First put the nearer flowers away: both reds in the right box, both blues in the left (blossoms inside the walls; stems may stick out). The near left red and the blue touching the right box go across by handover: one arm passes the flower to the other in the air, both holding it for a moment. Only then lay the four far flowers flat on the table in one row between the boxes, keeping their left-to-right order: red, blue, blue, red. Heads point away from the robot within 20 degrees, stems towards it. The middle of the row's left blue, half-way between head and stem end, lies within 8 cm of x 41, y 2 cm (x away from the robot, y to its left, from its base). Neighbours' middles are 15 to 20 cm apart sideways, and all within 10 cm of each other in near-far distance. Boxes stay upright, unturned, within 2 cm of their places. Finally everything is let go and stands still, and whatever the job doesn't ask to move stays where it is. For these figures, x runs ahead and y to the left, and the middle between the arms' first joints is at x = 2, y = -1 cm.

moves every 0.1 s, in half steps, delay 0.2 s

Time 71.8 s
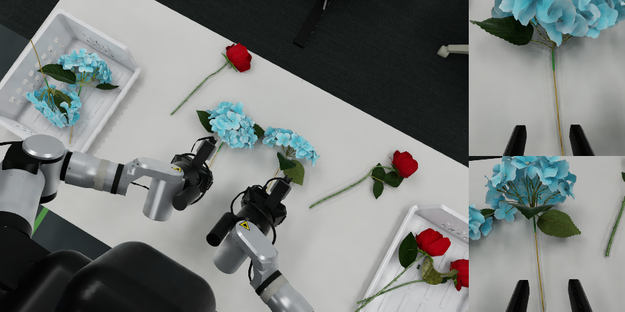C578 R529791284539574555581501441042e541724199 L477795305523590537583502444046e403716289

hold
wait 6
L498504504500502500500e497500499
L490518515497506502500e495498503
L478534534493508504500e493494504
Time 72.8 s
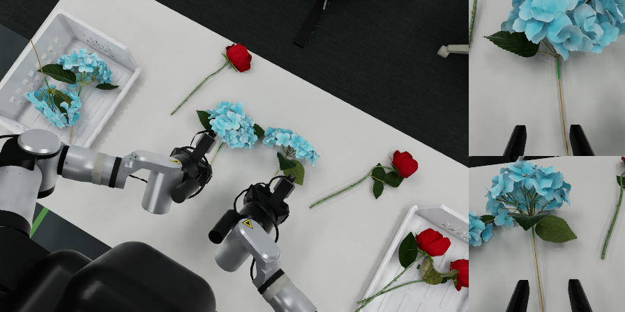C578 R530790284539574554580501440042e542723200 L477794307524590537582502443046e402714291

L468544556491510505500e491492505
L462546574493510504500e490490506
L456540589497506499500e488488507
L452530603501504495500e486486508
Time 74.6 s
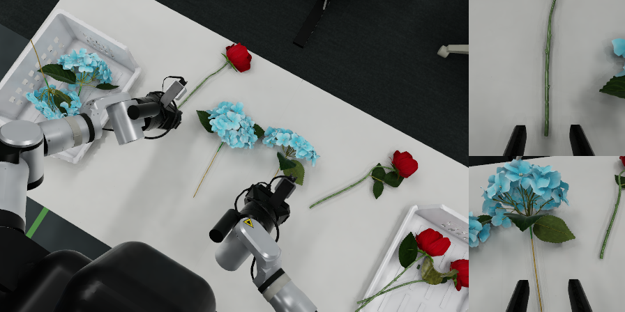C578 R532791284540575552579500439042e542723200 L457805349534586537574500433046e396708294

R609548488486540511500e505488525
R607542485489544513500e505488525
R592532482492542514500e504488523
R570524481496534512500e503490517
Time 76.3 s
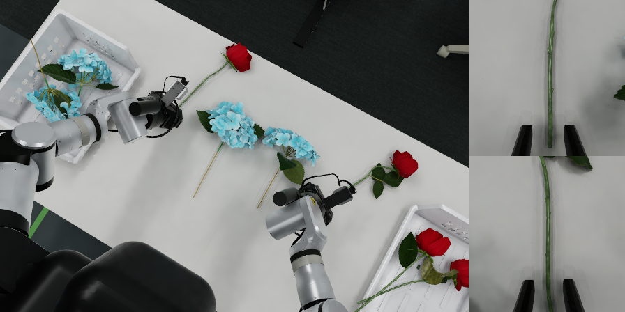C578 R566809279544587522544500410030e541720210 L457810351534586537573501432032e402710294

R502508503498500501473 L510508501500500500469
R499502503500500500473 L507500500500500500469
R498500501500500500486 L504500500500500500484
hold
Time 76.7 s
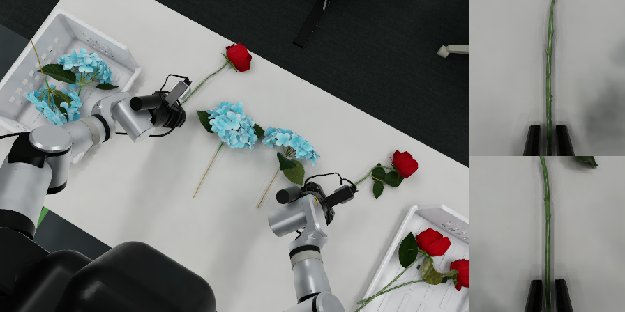C578 R567812280544587522544500410010e539720212 L459813352534586537573500432010e408712293

hold
hold
R500486500 L502484499
R500470500 L500468500
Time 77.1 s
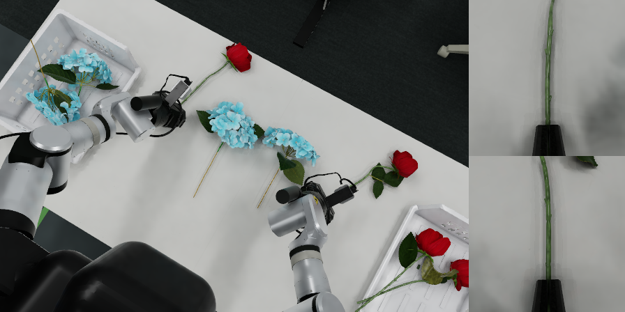C578 R567812280545587522544500410004e539720212 L459813352534586537573500432003e408712293

R503448498 L496446505
R505434497 L495434503
R506430499 L495408503
R506432499 L494390501
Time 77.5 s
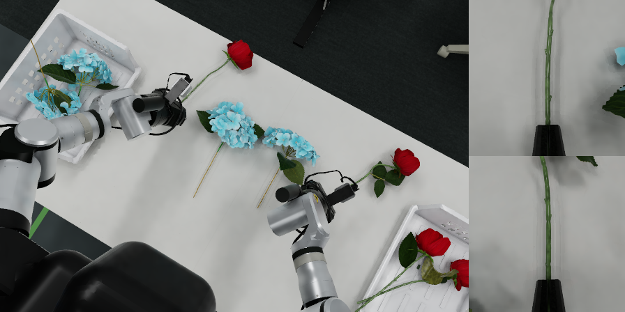C578 R566805280544587522544500410004e543718210 L460805352534586537573500432003e402707296

R506460499 L494428506
R506486499 L497474507
hold
hold
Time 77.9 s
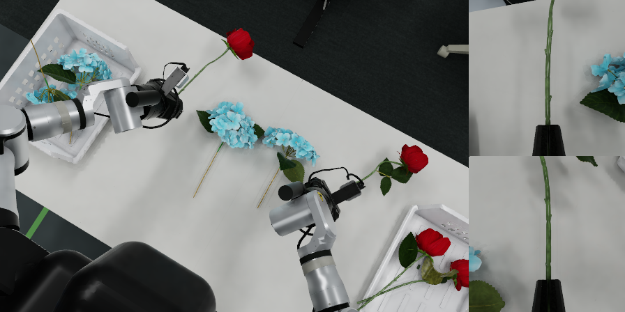C578 R567794280544587522544500410004e549715207 L460789352535586537573500432003e392699299

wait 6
L501508490e500506496
L505524465496500500498e496522486
L507546430491500501498e489546469
L508560404490498499498e482564450
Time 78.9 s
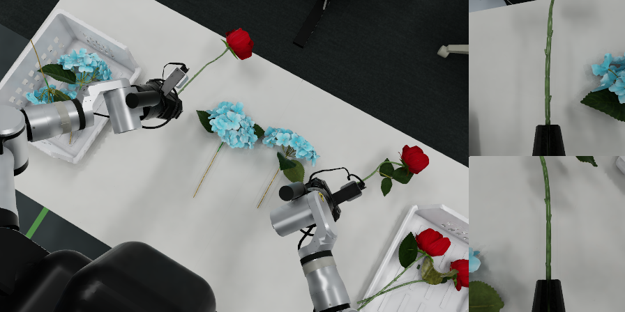C578 R567794280544587522544500410004e549715206 L460790350534587537573500432003e391702297

L502564394491494496498e474574434
L488558398492486495498e467576417
L470546411495478496498e462572406
L451534429499472498498e463562399
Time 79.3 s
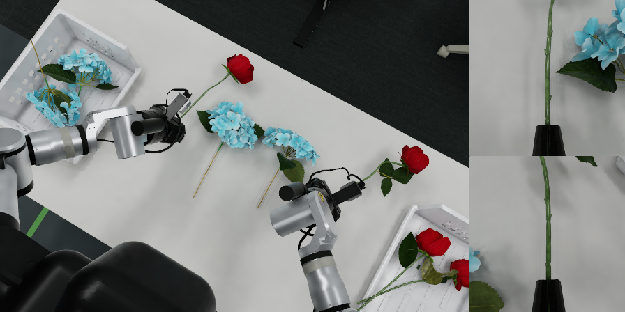C578 R567794280544587522544500410004e549715206 L460800335534588535575497434003e388712288

L435524450503468501498e464548400
L428518466504466502498e469536409
L435512476504472502498e477524427
L456506484501482502498e486512453
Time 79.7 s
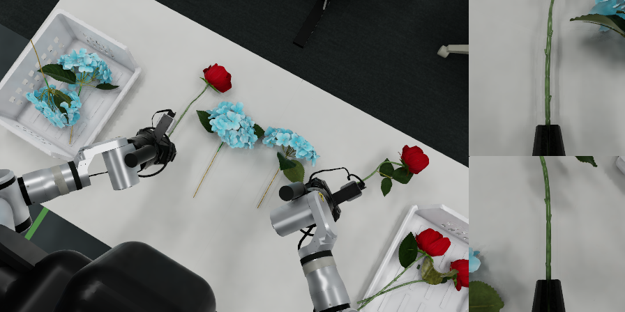C578 R567794280544587522544500410004e549715206 L450805323526587542586498450003e381723270

L480504491500492500498e495506480
L498500497
hold
hold
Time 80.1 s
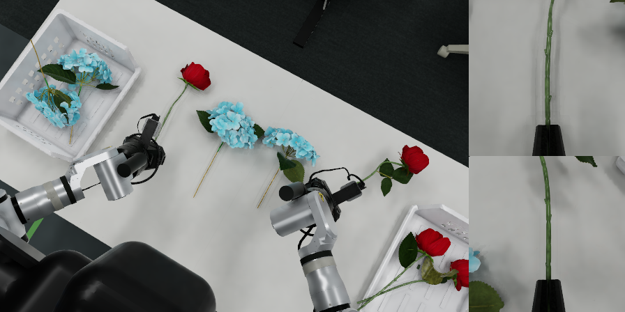C578 R567794280544587522544500410004e549715206 L442806321521586546591500459003e378725262

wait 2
R499510491500492500497e502504485
R495532464500472500497e512510446
R488552426500450500497e520514402
R475562392497436499497e521508371
R461554376497434499497e517498364
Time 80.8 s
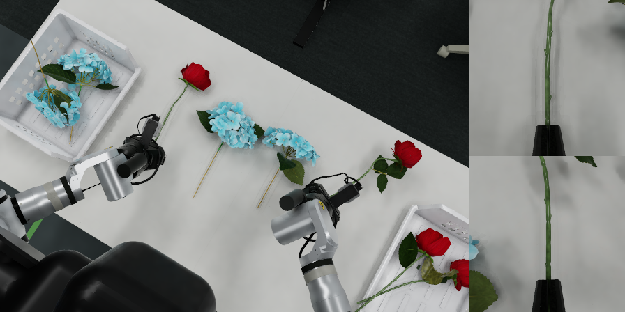C578 R565798277540587529558501418004e550716199 L442806321521586546591500459003e378725262

R454536388497442499497e509488383
R464520421498464501497e505486422
R485508463500486500497e501492467
R499500491
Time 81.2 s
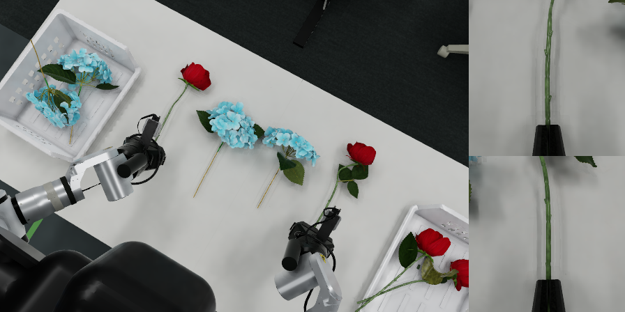C578 R557806257525587543587500450004e553716177 L442806321521586546591500459003e378725261

hold
hold
hold
hold
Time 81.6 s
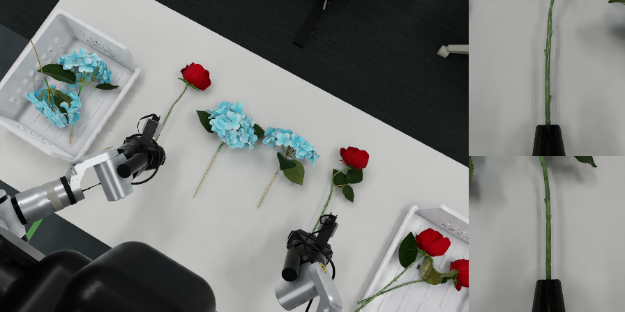C578 R556807254523587544588500453004e553715173 L442806321521586546591500459003e378725261

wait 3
R498512501 L500512500
R498524501 L500524500
R499528498 L498526501
R498520501 L502518503
R498516501 L502514503
R499510503500500500523 L503508501501500502524
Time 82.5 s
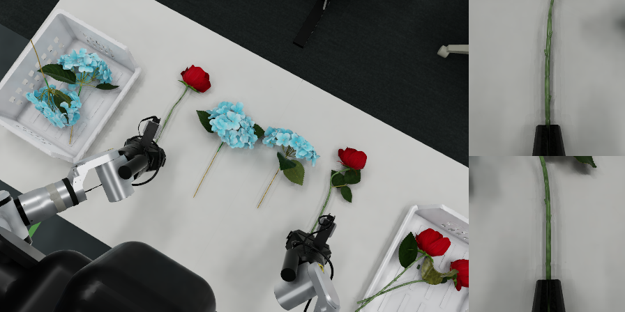C578 R556811254523587544589500454004e552717174 L442811321521586546591500459003e380726261

R500504500498500501523 L500504500499500503524
R500500500500500500517 L501500502500500500516
hold
hold
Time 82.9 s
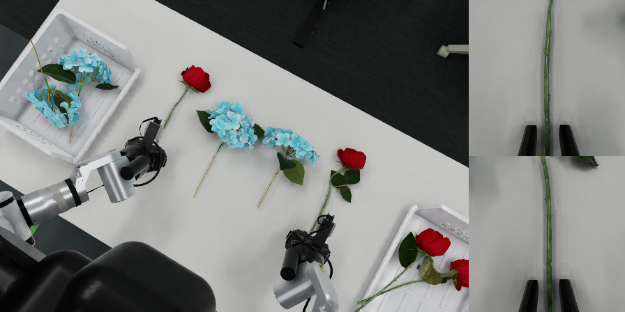C578 R556812254523587544589500454024e551718175 L442812320520586546591500459025e381727261

hold
hold
R498486497498502501505 L496486498
R496472493498500501505 L496472493
R496450489500500500519 L495450487500500500520
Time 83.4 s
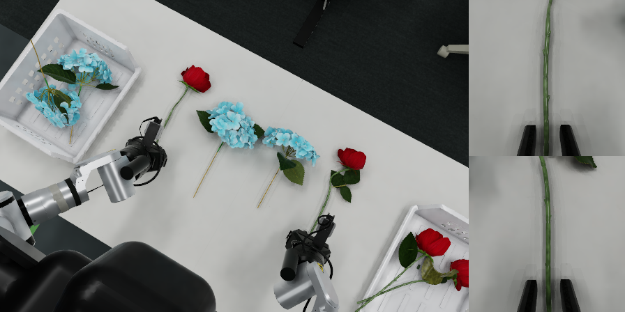C578 R556812254523587544589500454026e551717174 L442812321521586546591500459025e380727261

R496436481500500500517 L492436484498500501520
R496414481502500499510 L492428486500500500511
R499398482 L494428490
R498390485 L494428490
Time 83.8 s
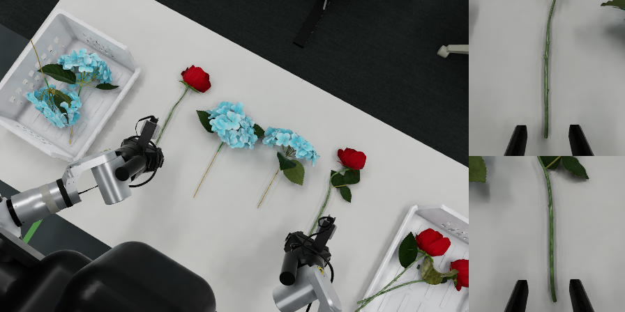C578 R554801252523587544588501453045e555712170 L441801318520587546591501459044e375724261

R501390486 L497428490
R504418491 L495428491
R504446495 L495428491
R503476498 L497456495
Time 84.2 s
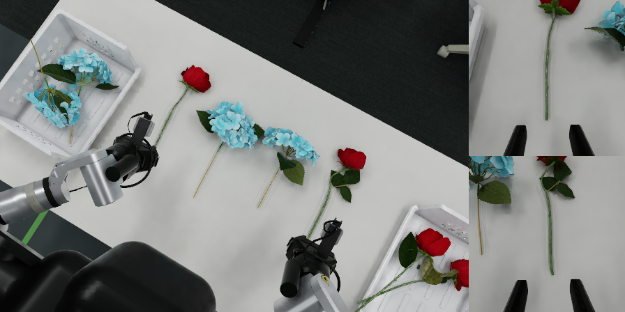C578 R553780249523587544588501453046e562702166 L440786316520586546591501460045e370720261

R504490502 L499486498
hold
hold
hold
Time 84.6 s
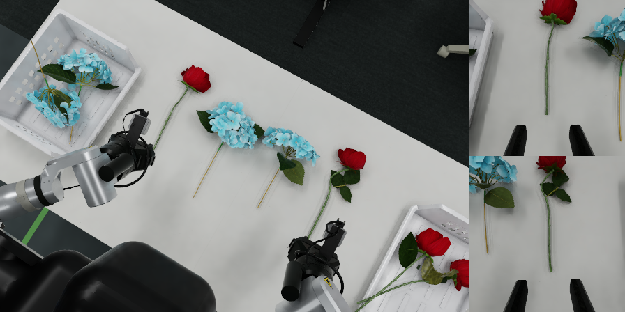C578 R553775249523587544588500453046e564698165 L440779316520586546591501459045e367718263

hold
hold
hold
hold
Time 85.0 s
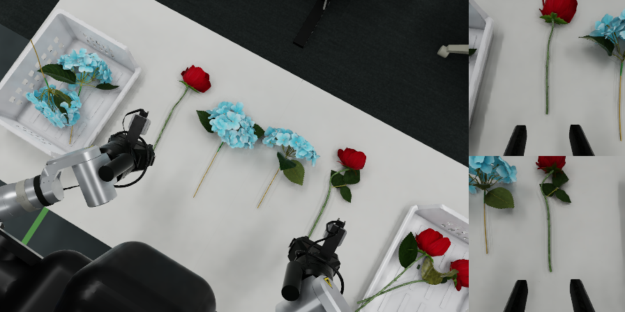C578 R553775249523587544588500453046e564698165 L440779316520586546591501459045e367717263

hold
hold
hold
hold
